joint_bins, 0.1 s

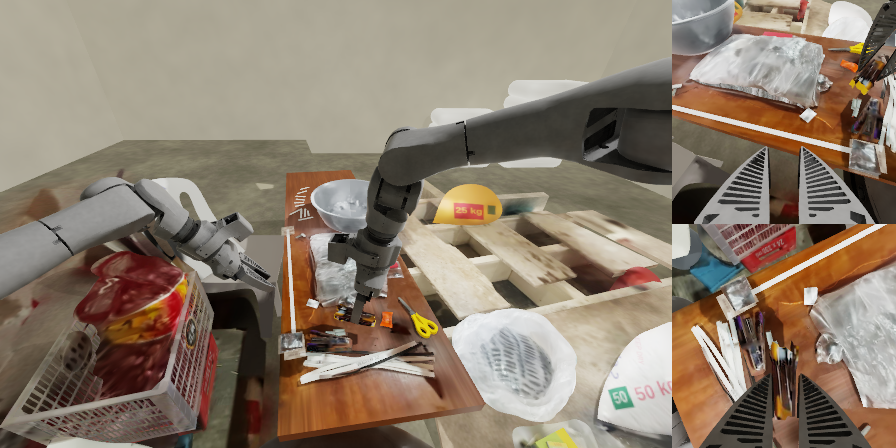R joints 54 -26 -114 -97 92 -63 9, 472 -32 71, 5 13 -99, 94 -33 0, 32. L joints 6 64 45 -99 -27 43 -59, 564 203 85, 24 -52 -82, -91 -42 0, 39. Base. Camera 37 24 601, 84 -1 -54, -1 -100 0

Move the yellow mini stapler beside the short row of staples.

128 134 127 136 119 131 140 55 128 128 128 128 128 128 128 86 128 128 128
